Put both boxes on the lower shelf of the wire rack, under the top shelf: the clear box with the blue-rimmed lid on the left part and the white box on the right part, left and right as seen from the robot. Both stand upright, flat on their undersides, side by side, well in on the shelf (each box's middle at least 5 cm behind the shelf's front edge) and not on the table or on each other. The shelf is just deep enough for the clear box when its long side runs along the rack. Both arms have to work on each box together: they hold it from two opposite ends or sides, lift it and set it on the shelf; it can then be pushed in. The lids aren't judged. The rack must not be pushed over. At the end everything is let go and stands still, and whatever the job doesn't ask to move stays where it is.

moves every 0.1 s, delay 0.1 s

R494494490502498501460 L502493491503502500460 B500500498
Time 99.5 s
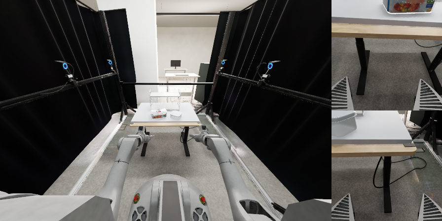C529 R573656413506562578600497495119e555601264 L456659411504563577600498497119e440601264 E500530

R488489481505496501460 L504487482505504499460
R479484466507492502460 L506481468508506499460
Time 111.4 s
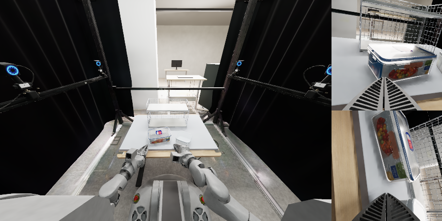C529 R518648377474544586511413548000e583601230 L466645373529524593596489473000e432595213 E500530

R498501521505496485500 L501506504
R499500515504498491500 L502503503
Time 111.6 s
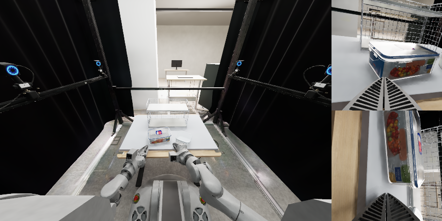C529 R517650382476546586497411546000e583602236 L466647373528524593596489474000e432596214 E500530

R500498508502499496500 L501501503
R500497504 L501499502
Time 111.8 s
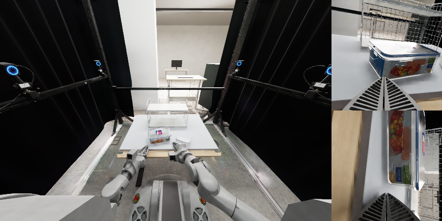C529 R517650384477545586492411545000e583602239 L466648374528524593596488475000e433596215 E500530

R499497502 L501499501
R499497502 L501498501
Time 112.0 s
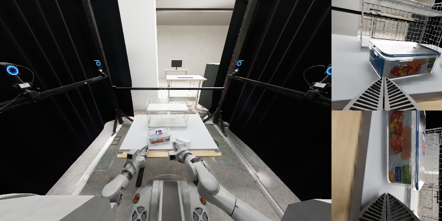C530 R517650384477545586491411544000e583602239 L466648374528524593596488475000e433596215 E500530

R499498501 L501498501
hold
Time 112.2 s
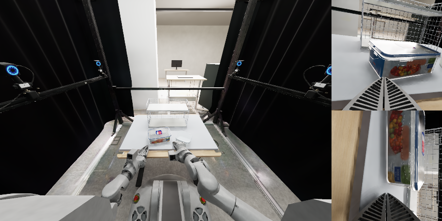C529 R517650384477545586491411544000e583602239 L466648374527524593596488475000e433596215 E500530

hold
hold
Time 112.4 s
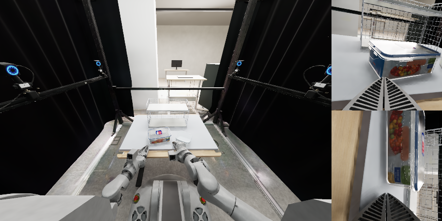C529 R517650384477545586491411544000e583602240 L466648374527524593596488475000e433597215 E500530

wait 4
R499500505 L499501505
R499500509 L498501510
R497501514 L497503516
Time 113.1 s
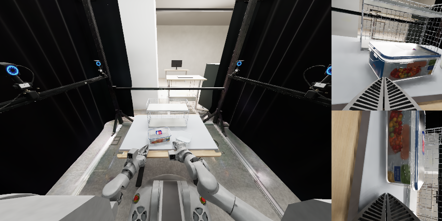C529 R518650386478545587490411544000e582602240 L466647376527523593596488475000e433597216 E500530

R495502516 L496504520
R494501517 L496504521
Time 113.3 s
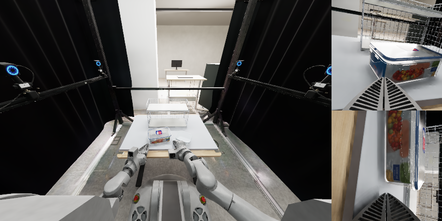C529 R518651389478545586490411544000e581603243 L466648380527523593596488475000e433598220 E500530

R494500517 L495503521
R494500514 L496502517
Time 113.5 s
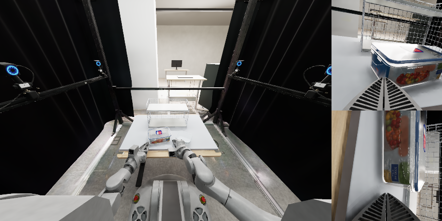C529 R517651393478545587490411544000e580603246 L466649384527523593596488475000e433599224 E500530

R495500512 L496502514
R489500504 L504502507
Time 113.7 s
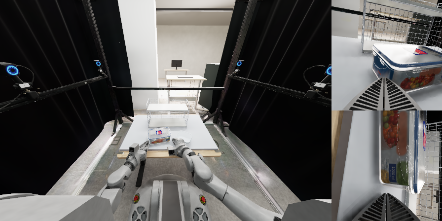C529 R517651395478545587490411544000e579603247 L465649386527523593596488475000e433600226 E500530

R483499498 L512502503
R481498495 L515502499
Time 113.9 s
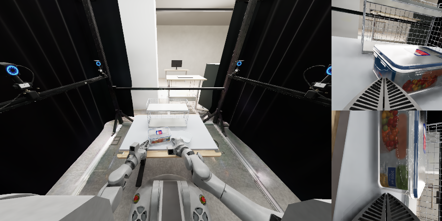C529 R515651395478545587490411544000e577603248 L466649388526523594596488476000e433601227 E500530

R479499493 L516502497
R479497493499497501500 L515500496
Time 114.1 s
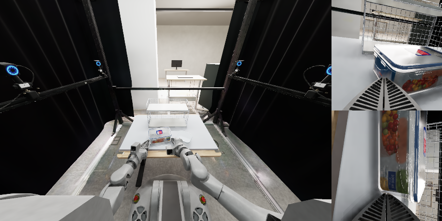C529 R515651395481545587491411544000e576604249 L466649388525523594597489477000e434601227 E500530

R480495493499496501500 L515498496
R479485494500496502500 L513489496
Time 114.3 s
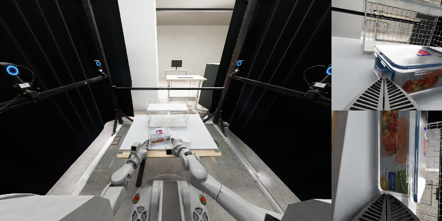C529 R515651395481545587490411544000e575604249 L466648388524523594597489478000e434601227 E500530

R477477494500496502500 L512481496
R476471494500496502500 L510474496
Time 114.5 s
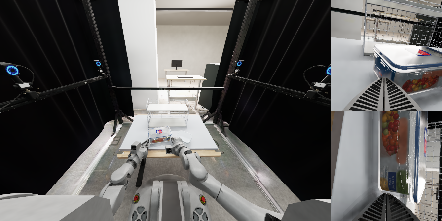C530 R514647395481546587490411545000e576603249 L466644388524523594597489478000e434600226 E500530

R475468493500496502500 L509473496
R476475493500496502500 L510479496500503498500
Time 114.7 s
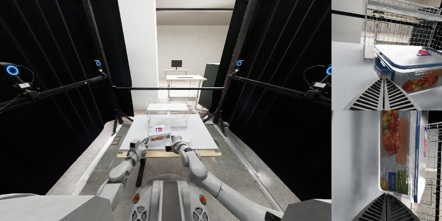C530 R513642395481546587491411545000e576603250 L465639388524523594597490478000e433600225 E500530

R478482493500495502500 L512487496500502498500
R479490493500495502500 L514495495500503498500
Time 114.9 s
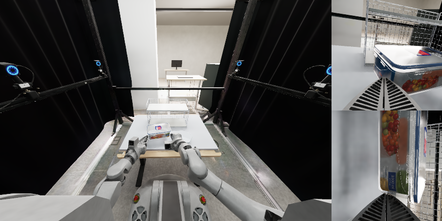C530 R513639395481545587491411544000e576603251 L464636388523523594597489479000e433600224 E500530

R480495493500496501500 L515499496500503498500
R481497493500496501500 L515500496499504499500
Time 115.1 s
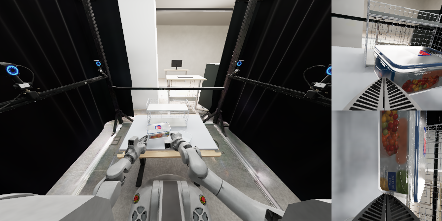C529 R512638395481545587490411544000e576603251 L464635388523523595597489479000e433600224 E500530

R481498493499496502500 L515500496499504499500
R481498493499496502500 L515501496500504498500
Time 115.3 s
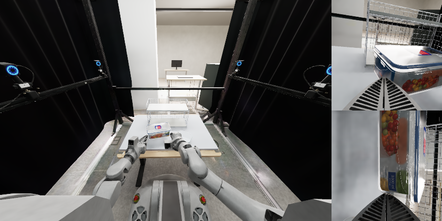C529 R513638395481545587490411544000e576603251 L464635388523524594597490479000e433600224 E500530

R481498493499496502500 L515501496500503498500
R481498493500496502500 L515501496500503498500
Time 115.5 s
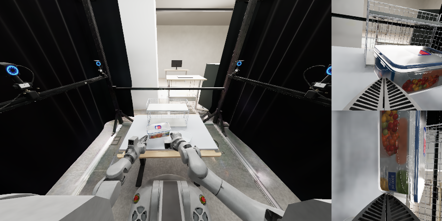C529 R513638395481545587490411544000e576603251 L464635388523523594597489479000e433600224 E500530

R481498493500496502500 L515501496500503498500
R481498493500496502500 L515500497500504499500
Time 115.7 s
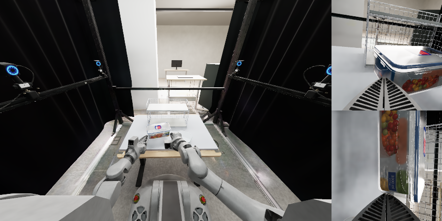C529 R512638395481545587490411544000e576603251 L464635388523523595597489479000e433600224 E500530

R481499493499496502500 L515501496499504499500
R481499493499496502500 L515501496499504499500
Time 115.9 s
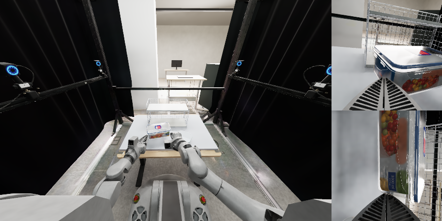C529 R512637396481545587490411544000e576603251 L464635388523523594597489479000e433600224 E500530

R481499493499496502500 L515501497500503498500
R481499493499496502500 L515500497500503498500
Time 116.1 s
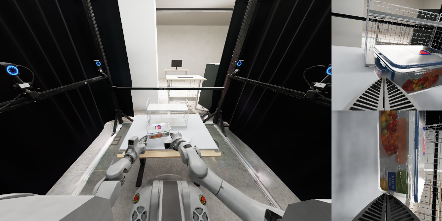C529 R512637396481545587491411544000e576603251 L464635388523523594597489479000e433600224 E500530

R481499493499496502500 L515501497500504498500
R481499493499496502500 L515501497500504499500
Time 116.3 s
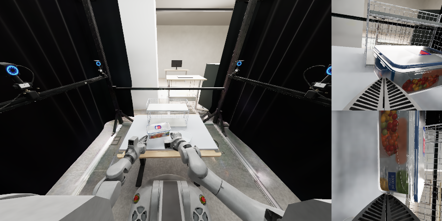C529 R512638396481545587491411544000e576603251 L464635388523523594597489479000e433600224 E500530

R481499493500496502500 L515500497500504499500
R481499493500496502500 L515500497500504498500
R481499497499498502500 L514500504500506498500
